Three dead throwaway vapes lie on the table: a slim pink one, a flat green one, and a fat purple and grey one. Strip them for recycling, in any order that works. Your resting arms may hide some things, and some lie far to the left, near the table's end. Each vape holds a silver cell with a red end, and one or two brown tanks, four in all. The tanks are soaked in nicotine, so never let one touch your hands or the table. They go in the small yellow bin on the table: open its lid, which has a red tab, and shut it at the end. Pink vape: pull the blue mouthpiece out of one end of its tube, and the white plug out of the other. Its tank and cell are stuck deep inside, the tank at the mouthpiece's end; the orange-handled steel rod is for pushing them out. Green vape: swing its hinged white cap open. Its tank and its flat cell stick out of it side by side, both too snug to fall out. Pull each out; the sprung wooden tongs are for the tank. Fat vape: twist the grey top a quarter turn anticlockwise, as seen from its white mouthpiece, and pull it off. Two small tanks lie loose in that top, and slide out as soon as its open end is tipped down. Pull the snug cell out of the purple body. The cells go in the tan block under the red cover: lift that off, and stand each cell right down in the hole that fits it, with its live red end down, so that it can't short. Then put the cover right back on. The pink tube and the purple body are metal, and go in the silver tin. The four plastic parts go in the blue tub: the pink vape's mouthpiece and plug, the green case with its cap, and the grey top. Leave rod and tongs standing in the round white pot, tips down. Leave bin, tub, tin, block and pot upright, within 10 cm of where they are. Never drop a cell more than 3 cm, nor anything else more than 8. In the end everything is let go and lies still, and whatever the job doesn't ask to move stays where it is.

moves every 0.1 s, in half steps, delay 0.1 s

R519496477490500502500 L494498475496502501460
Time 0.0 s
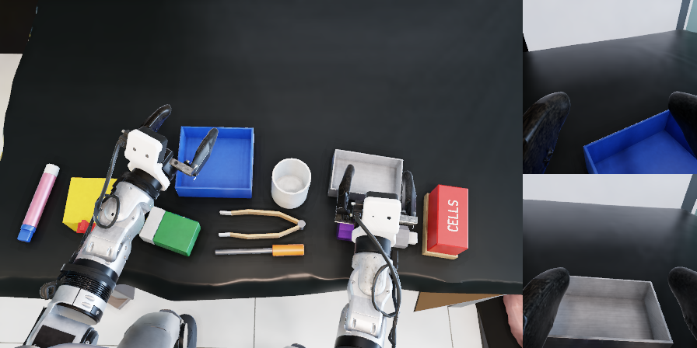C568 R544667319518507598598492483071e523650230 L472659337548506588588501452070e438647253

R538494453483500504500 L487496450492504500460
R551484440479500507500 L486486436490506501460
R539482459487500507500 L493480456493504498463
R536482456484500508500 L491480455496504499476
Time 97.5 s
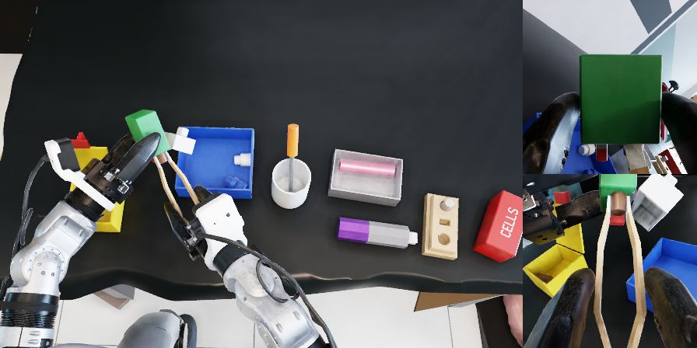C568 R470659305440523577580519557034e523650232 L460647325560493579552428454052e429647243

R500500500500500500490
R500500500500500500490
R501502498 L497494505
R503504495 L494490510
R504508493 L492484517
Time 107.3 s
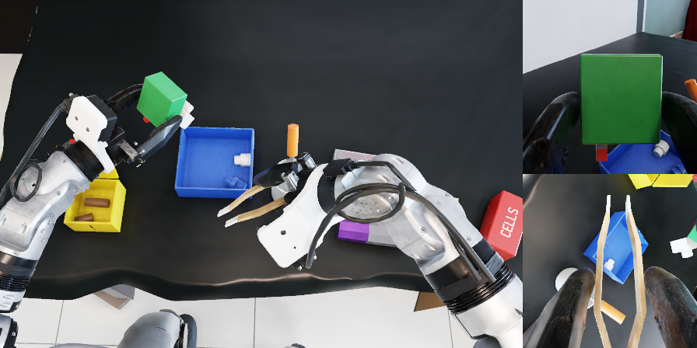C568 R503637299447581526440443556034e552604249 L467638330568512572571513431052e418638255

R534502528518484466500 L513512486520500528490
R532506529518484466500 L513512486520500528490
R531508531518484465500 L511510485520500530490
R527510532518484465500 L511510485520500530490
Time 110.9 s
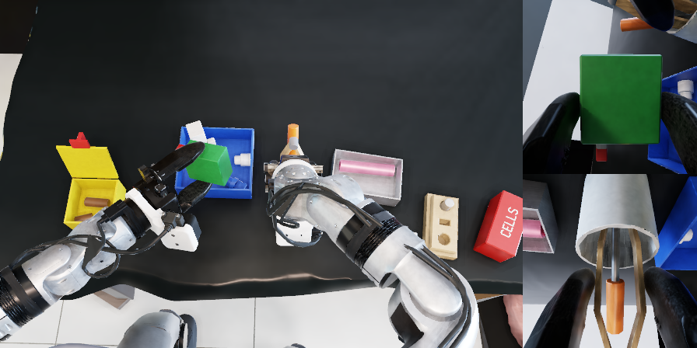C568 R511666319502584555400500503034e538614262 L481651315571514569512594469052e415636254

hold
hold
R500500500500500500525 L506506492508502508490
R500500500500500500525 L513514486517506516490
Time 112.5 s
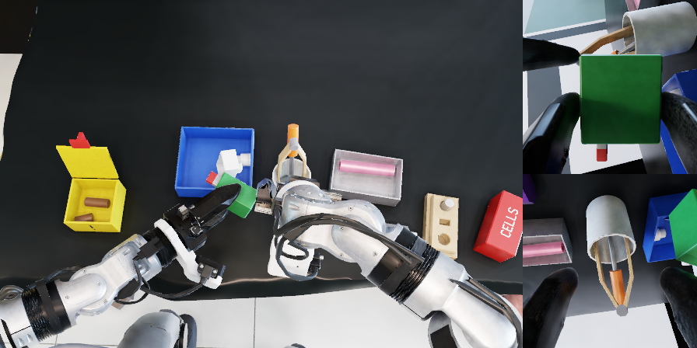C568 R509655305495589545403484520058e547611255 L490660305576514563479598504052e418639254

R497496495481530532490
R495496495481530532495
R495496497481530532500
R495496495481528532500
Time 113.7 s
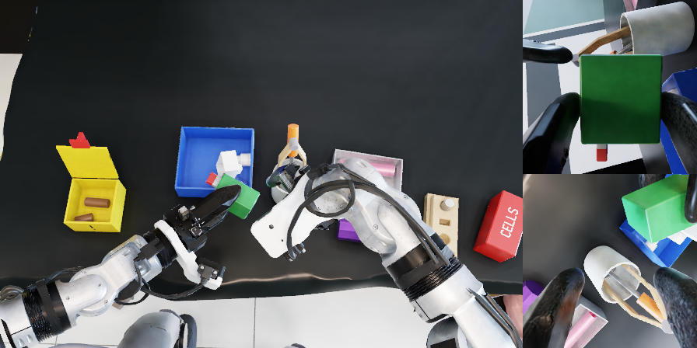C568 R507656302462589524447458573049e548616252 L490660305576514563478597504052e418639254

R487494499481530532500
R485494500481530532500
R484492500483530531500
R484494500483530531500
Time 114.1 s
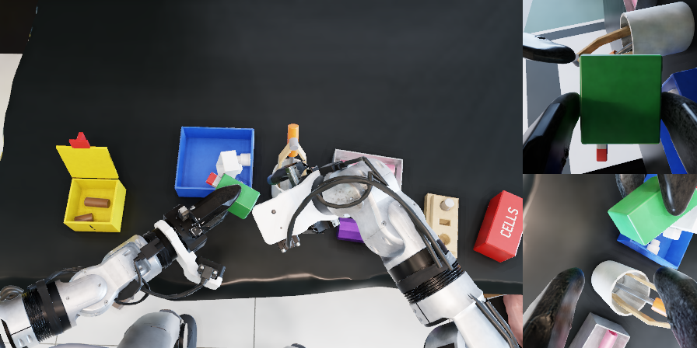C568 R505657302452585522469460586049e548619251 L490660305576514563478597504052e418639254

R485494500483530529500
R482494501483530531500
R482492501483530531500
R482494501481528532500
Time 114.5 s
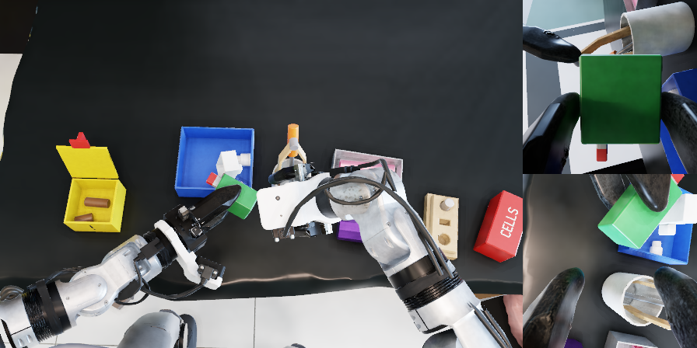C568 R503658302442578523493467594049e548621249 L490660305576514563478597504052e418639254

R482494502481528530500
R482494502483530529500
R484496504483530529500
R482496502483528529500
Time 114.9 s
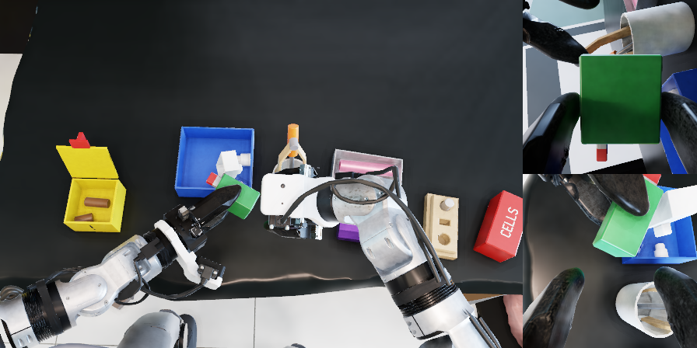C568 R500659302434570526518481597049e547625248 L490660305576514563478597504052e418639254

R480494503483528531500
R482496502483530529500
R480496503483530529500
R480496503483528529500
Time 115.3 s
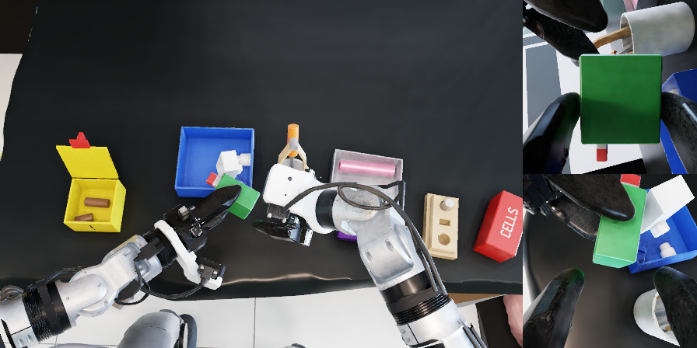C568 R498660302429563531536495593049e546629246 L490660305576514563478597504052e418639254

R480496503483528529500
R486494503489518521500
R492490500497508511500
R496490499
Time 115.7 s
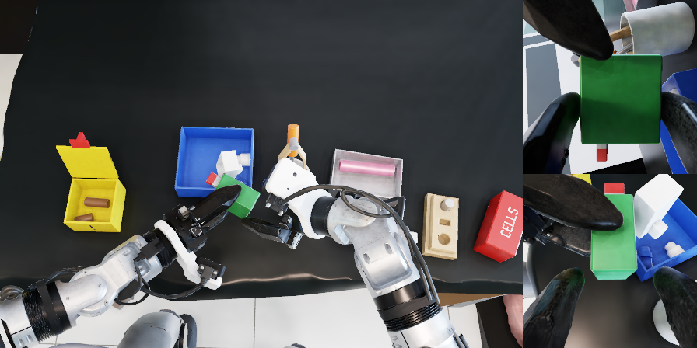C568 R496660303426557536548507588049e544632245 L490660305576514563478597504052e418639254

R495492497
R495492497
R495492497
R498496499
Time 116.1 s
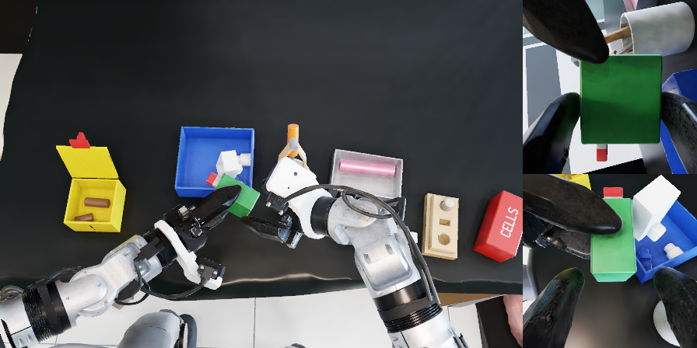C568 R496660303426556536548507588049e544632244 L490660305576514563478597504052e418639254

hold
hold
hold
R485510506
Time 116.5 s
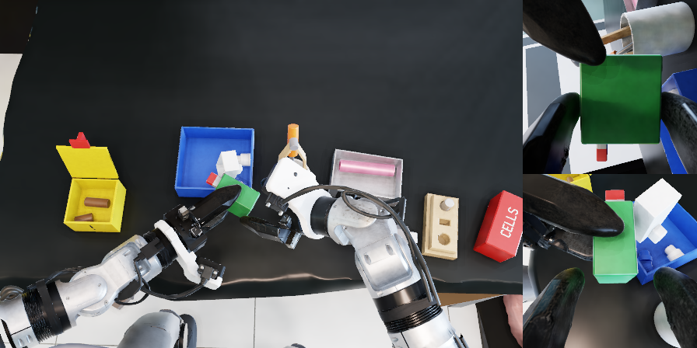C568 R495659303425556536547507588049e544633245 L490660305576514563478597504052e418639254

R471522509504500501500
R464534513506502500500
R464536513506502499500
R478526510
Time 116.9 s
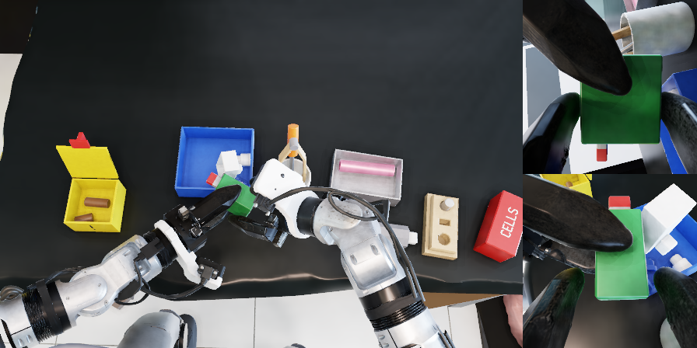C568 R490663305424553538548506587049e541635245 L490660305576514563478597504052e418639254

R493516504
R500508500501500498471
R498504499500498498471
R498504499500498498483
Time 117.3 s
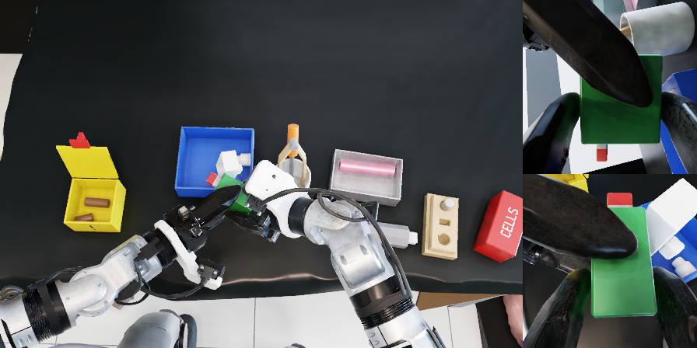C568 R489664305424553538548505588032e540636246 L490660305576514563478597504052e418639254

R498504500500500498489
R500504500500500498489
R500504500500500498489
L502500500500500500515
L502500500500500500515
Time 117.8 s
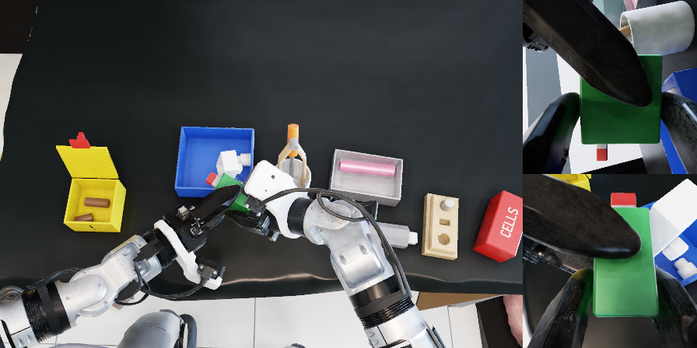C568 R489665305425554538548505588031e540636246 L490661305576515563478597504056e418639254

L502498500502500500509
R496492499
R496492499
R496494501
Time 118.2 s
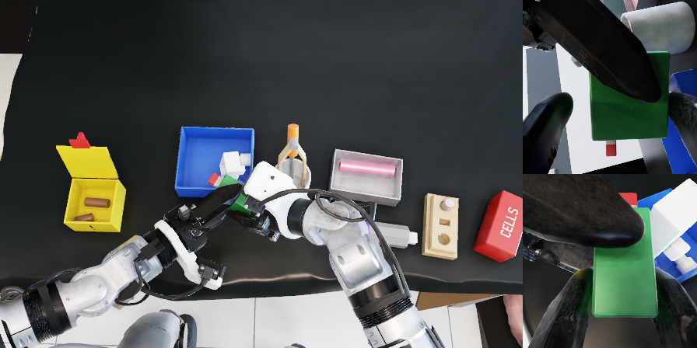C568 R489666305426555538549505587031e540636246 L490660305576514563478597505065e417638253

R496494501 L475496484498506500500
R498496500 L453492469496510501500
L452488467496510499500
L467482486491520496460
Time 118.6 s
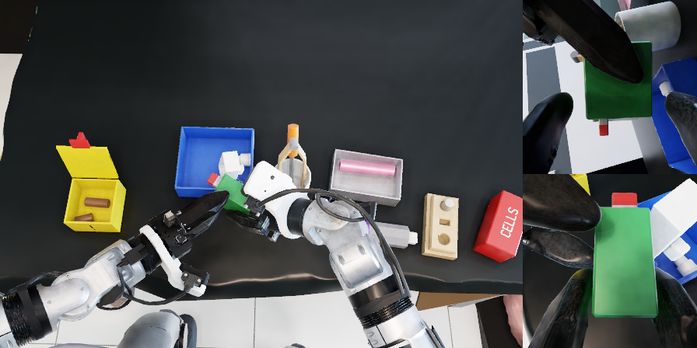C568 R489665305425554538548505587031e540636246 L483659301579516559477597505058e412633254

L472482503486532495460
L474486519485540498471
L479490524485536498490
L482496519485526500500
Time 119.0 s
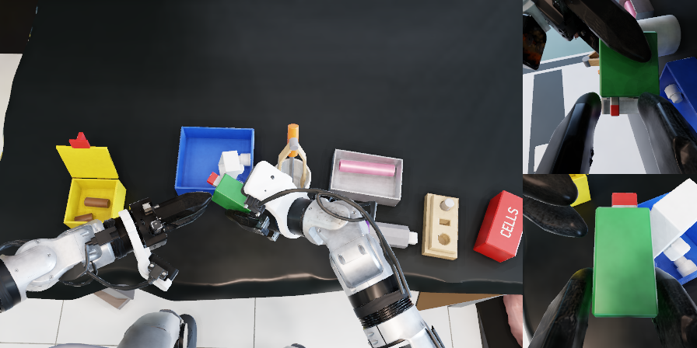C568 R489665305425554538548505587031e540636246 L480655304590517540479598506023e410626258

L485502514488518503500
L488500518492512502500
L489498521494510501500
L491498521494510501500
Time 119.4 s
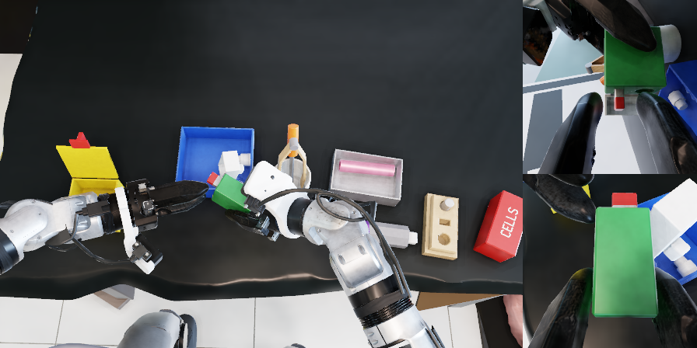C568 R489665305425554538548505587031e540636246 L480655306594519527479598504023e412623265

L491498521497510503500
L491498521497510503500
L490500517497506503500
L490500511
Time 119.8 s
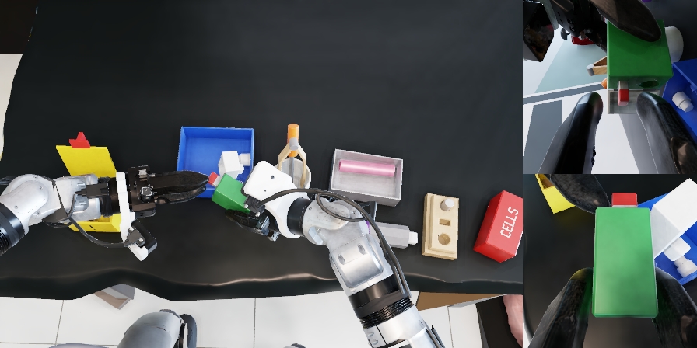C568 R489665305425554538548505587031e540636246 L480654308596521520478597505023e414623268

L490500509
L492496510
L492496510
L495496512
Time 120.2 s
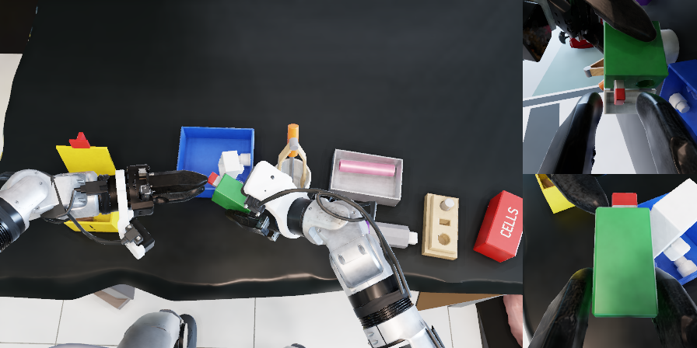C568 R489665305425554538548505587031e540636246 L479655308596522519477597504023e415622269

L494494510
L496494507
L499496504
hold
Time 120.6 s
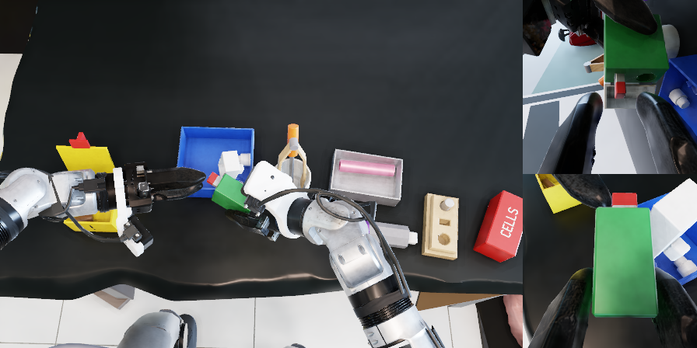C568 R489665305425554538548505587031e540636246 L478655309596521521478597504023e415622269

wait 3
L511502503
L522506507
L527510510
L527514508
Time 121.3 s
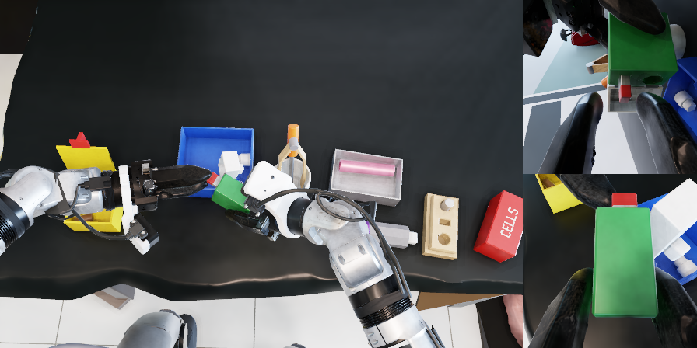C568 R489665305425554538548505587031e540636246 L482655310596520521479598504023e417623270

L516514504
L506510500
L500508500500500502477
L501506498500500502477
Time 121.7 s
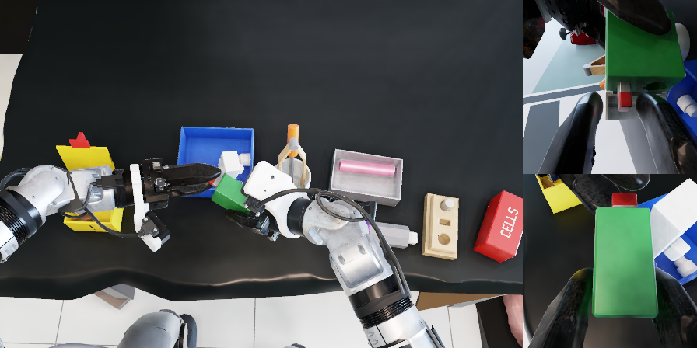C568 R489665305425554538548505587031e540636246 L484656311596521521478598504009e418624271

L501504498500500500491
L501502498500502500493
L501502498500502500493
L501502498500502500493
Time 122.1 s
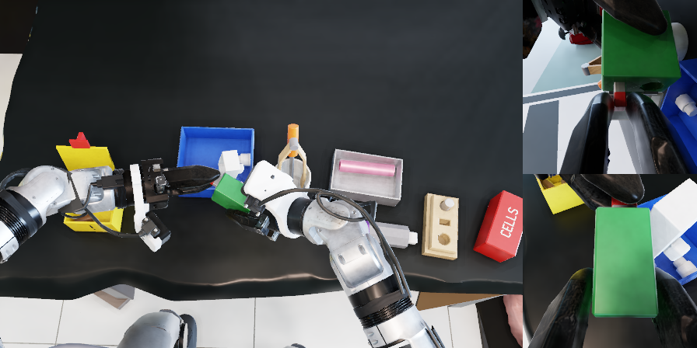C568 R489665305425554538548505587031e540636246 L484656311596521521478598504007e418624271

R507502496 L496500501
R515504492 L491498504
R522504488 L485498508
R526506489 L481496513
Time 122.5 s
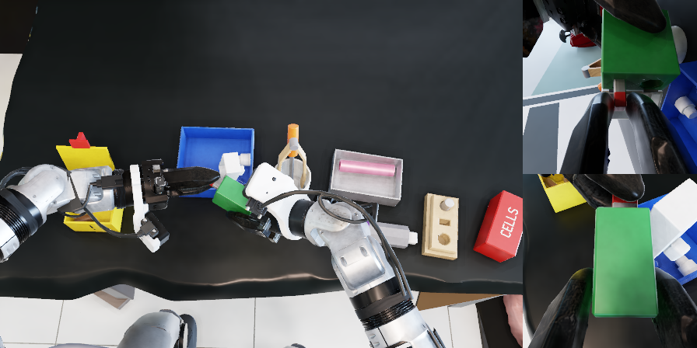C568 R490665304425554538548505588031e541636245 L483656310596520520479598504007e419624272

R526506489 L479494514
R526506489 L477496514
R533504492501504498490 L467498498493494498493
R533498494 L460502479484494494493
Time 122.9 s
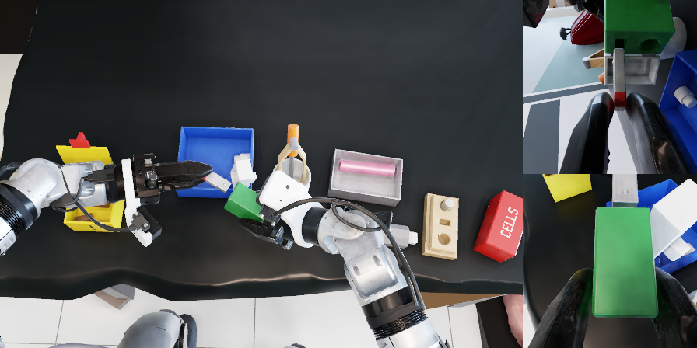C568 R495667302426555538549505587031e542635243 L479656312596521521478598503008e417623271

R514480521504510493490 L463500470481492488493
R492468550504514491490 L476496471482494486493
R479462563503518487490 L479498472484494486493
R471478563498516486490 L480500472484494487493
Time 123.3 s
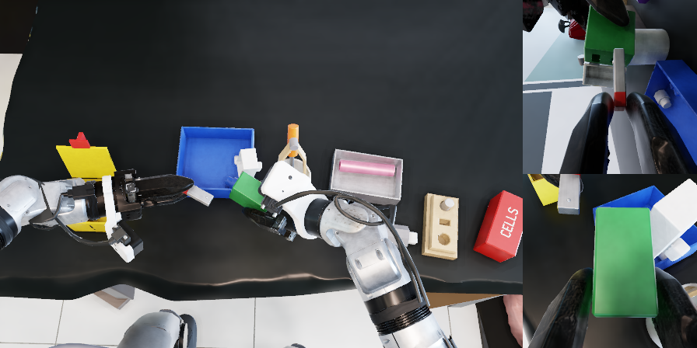C568 R494661309430556544553499585031e541634247 L473657306596518523484598490008e413623267

R466496560492516485490 L482504470482494488493
R461506559490516484490 L486504469482494488493
R459524552489516482490 L490504468482494488493
R455536542489514480490 L492506467483494490493
